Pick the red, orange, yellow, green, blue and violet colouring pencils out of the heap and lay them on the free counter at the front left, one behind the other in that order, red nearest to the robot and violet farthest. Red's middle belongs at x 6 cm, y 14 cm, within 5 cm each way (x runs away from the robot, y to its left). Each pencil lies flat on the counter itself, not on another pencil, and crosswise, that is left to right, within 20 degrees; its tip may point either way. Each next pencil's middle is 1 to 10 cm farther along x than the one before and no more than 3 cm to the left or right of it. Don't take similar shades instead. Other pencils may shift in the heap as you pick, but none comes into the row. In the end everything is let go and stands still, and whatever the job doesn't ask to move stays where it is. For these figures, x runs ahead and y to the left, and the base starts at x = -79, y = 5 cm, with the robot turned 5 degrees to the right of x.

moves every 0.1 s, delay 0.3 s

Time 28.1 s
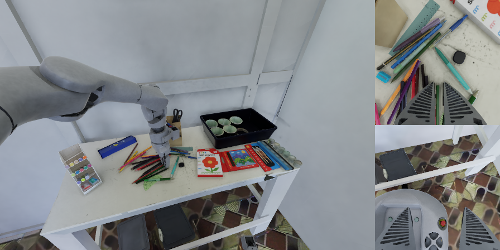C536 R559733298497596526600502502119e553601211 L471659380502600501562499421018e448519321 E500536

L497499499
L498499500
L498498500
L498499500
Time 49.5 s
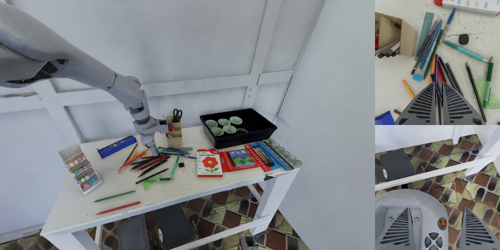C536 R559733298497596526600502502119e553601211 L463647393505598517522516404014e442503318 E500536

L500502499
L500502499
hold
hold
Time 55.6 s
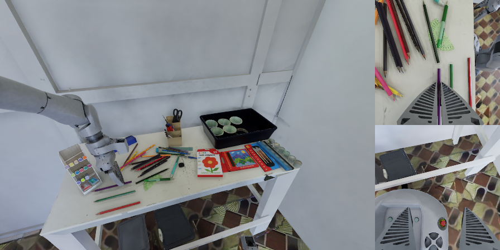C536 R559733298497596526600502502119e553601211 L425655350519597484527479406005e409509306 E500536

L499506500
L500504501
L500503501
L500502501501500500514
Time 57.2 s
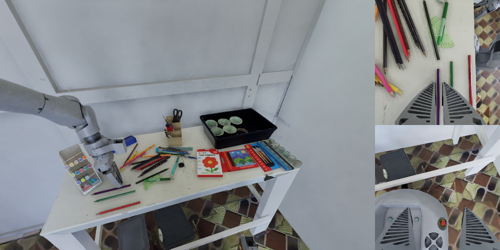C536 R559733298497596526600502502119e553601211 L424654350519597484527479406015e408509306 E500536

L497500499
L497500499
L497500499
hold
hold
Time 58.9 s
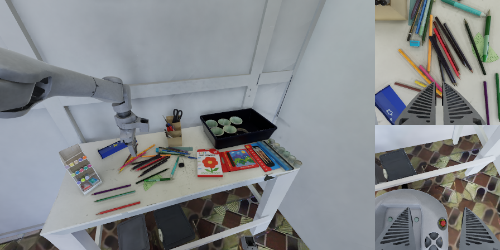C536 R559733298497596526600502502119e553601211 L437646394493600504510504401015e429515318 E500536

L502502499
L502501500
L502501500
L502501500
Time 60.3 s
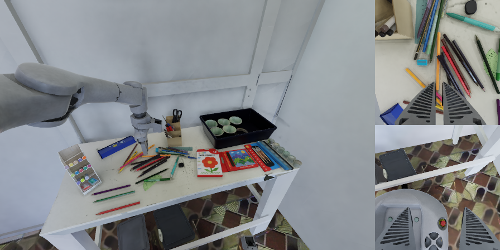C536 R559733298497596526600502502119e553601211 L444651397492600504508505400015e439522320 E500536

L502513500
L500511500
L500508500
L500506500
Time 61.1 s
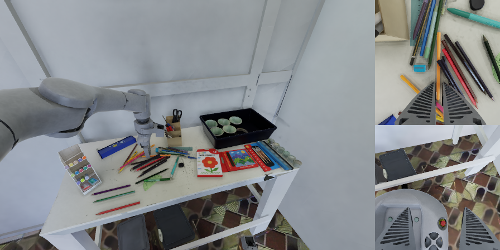C536 R559733298497596526600502502119e553601211 L446659397492600504507504400015e443529321 E500536

hold
L500501501501501500485
L500501501501501500485
L499500502
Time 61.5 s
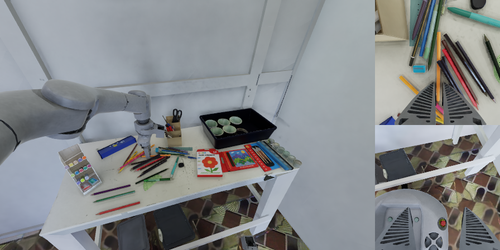C536 R559733298497596526600502502119e553601211 L446659397492600504507504400015e444529321 E500536

L499500502
L499501502e505500501
L500499502e505498501
L501496503
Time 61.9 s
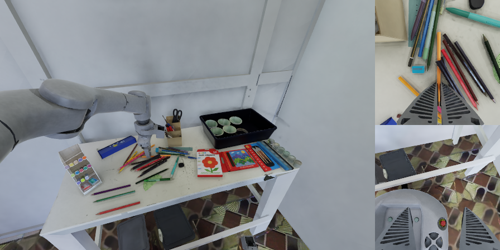C536 R559733298497596526600502502119e553601211 L446660397492600504506505400005e443529321 E500536

L505496502
L509496501
L510495501
L509493501
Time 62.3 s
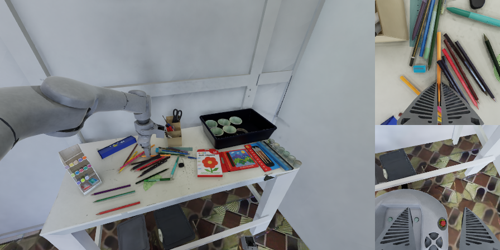C536 R559733299497596526600502502119e553601211 L446659397491600505506506400005e444528321 E500536

L505494504
L503496506
L503497507
L502499505
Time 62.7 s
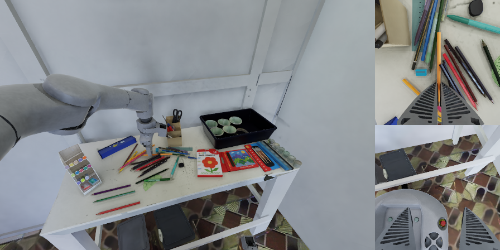C536 R559733299497596526600502502119e553601211 L449656398491599505506506400005e446527321 E500536

L501495504
L501491503
L501486503
L500484503
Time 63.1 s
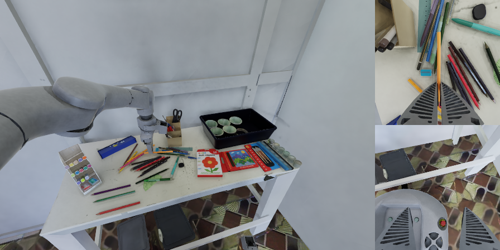C536 R559733299497596526600502502119e553601211 L449655400492600505506505400005e449528321 E500536

L499490502
L498496501
hold
hold
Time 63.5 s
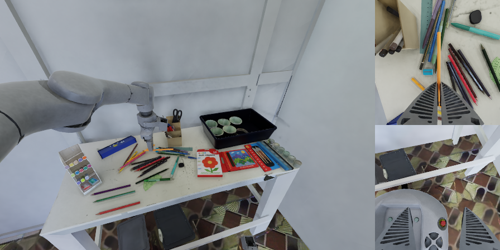C536 R559733299497596526600502502119e553601211 L450650401492600505506505400005e448526321 E500536

hold
hold
hold
hold
hold
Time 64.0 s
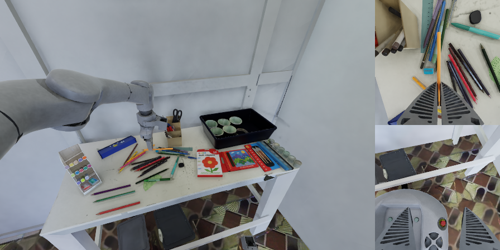C536 R559733299497596526600502502119e553601211 L450650401492600505506505400005e448525321 E500536

hold
L499501500e500501500
L494500498500499500496e496497500
L488499496500498501496e489492500
L480497493e481488499
L474497488500497502496e475483497
L469496481500496502496e471480495
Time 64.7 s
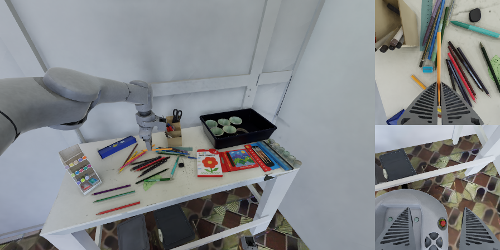C536 R559733299497596526600502502119e553601211 L447650399491600504508505400005e445523321 E500536

L468497474499495501496e467477493
L467497466498494501496e465477490
L468499458498494500496e463477486
L472500449497494500496e462477483
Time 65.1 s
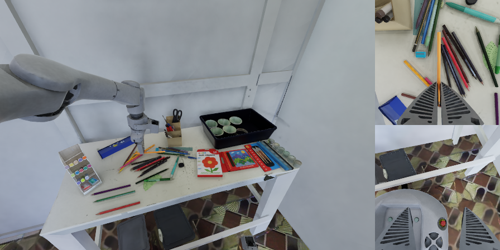C536 R559733299497596526600502502119e553601211 L436650391489599503512504401005e435516319 E500536

L478499444496494499496e463478481
L485500440496494498496e465481479
L492499438496495497496e466483477
L499499439495496497496e469487477
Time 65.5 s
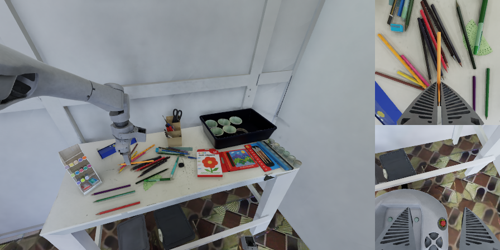C536 R559733299497596526600502502119e553601211 L425651370488599497520499402005e420508312 E500536

L504498443496496497496e473490478
L507498448496497497496e477492480
L508497457497498497496e482494483
L508498469498498497496e486496487
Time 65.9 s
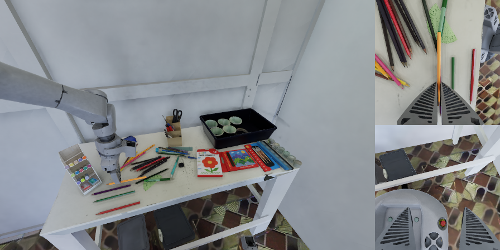C536 R559733298497596526600502502119e553601211 L423651345492599490526492404005e408502304 E500536

L506498483e492498492
L502499494e497500497
hold
hold
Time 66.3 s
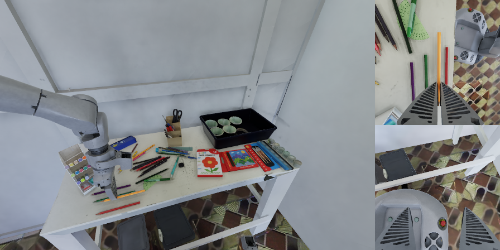C536 R559733298497596526600502502119e553601211 L426650331496599486528488405005e403500298 E500536

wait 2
L496504499
L493507498
L491508499
L491509499
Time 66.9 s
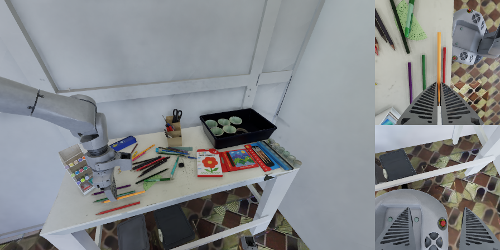C536 R559733298497596526600502502119e553601211 L426651330496599486528488405005e402501298 E500536

L492509499
L492509499
L495506500
L495505500
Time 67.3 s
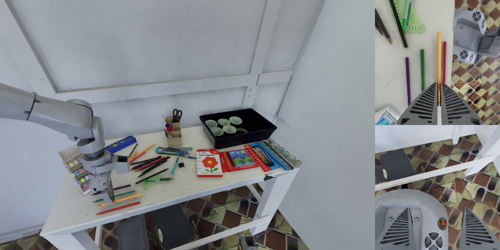C536 R559733298497596526600502502119e553601211 L422654329496599486528488405005e400502297 E500536

L493506500
L494506500
L497506501
L499508501
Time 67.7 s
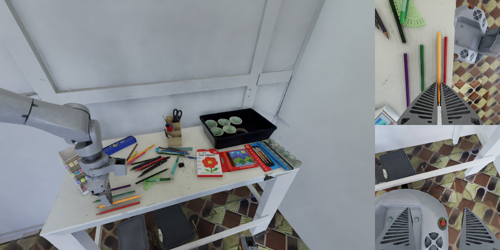C536 R559733298497596526600502502119e553601211 L420656328496599486528488405005e400503297 E500536

L500506501
L501504502
L500503502
L500502502500501500514
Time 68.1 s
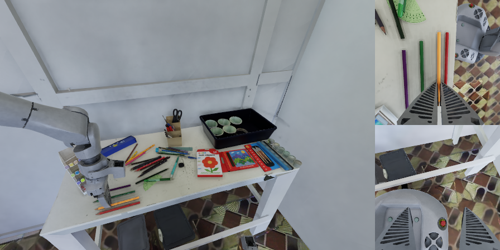C536 R559733298497596526600502502119e553601211 L419658328496599486529488405005e399505297 E500536

L500501502500501500508
L501501502500501500506
L501500501
hold
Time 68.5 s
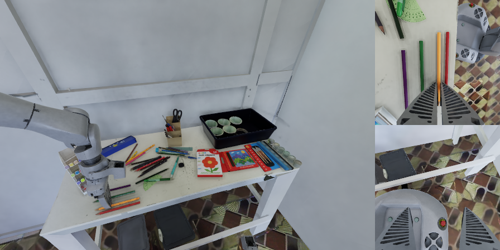C536 R559733298497596526600502502119e553601211 L419659328496599486528488405013e400505297 E500536

hold
L501495502
L501489502
L500486502
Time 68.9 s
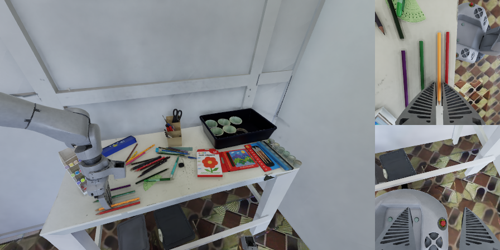C536 R559733298497596526600502502119e553601211 L419659328496599486528488405013e400505297 E500536

L498485501
L498490501e494497493
L498496501e495501495
L499500498
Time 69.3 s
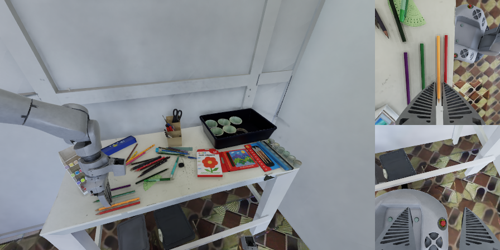C536 R559733298497596526600502502119e553601211 L420654329496599486527487405013e399503296 E500536

L499501498
hold
hold
hold
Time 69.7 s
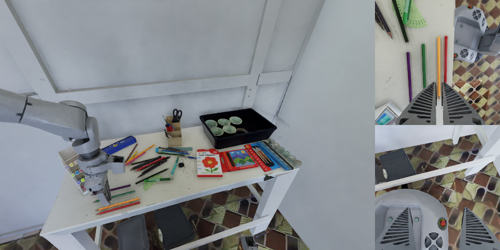C536 R559733298497596526600502502119e553601211 L420653329496599486527488405013e398502295 E500536

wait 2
L499500507501499500500e500501501
L498500524505495501500e503502505
L497500547509490502500e507504510
L497499565512486502500e511508515
L497498576513483502500e514512518
L498497580514480501500e517515520
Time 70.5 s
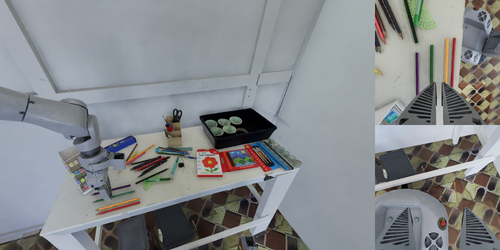C536 R559733298497596526600502502119e553601211 L419652340496600494534495406013e400504297 E500536

L500497577514477499500e518518521
L503497571513475498500e518521520
L505500559510475497500e519524519
L505506542506475496500e518526517
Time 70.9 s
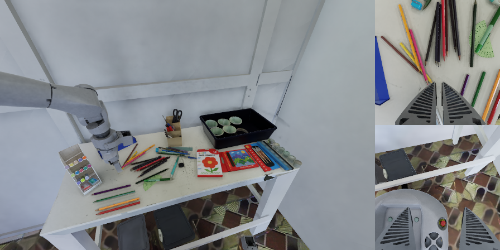C536 R559733298497596526600502502119e553601211 L419648375494599515560515421013e406508304 E500536

L506510528503476495500e516526514
L507514515501478494500e514524511
L507516505499482494500e511521508
L506514500498487495500e509517506
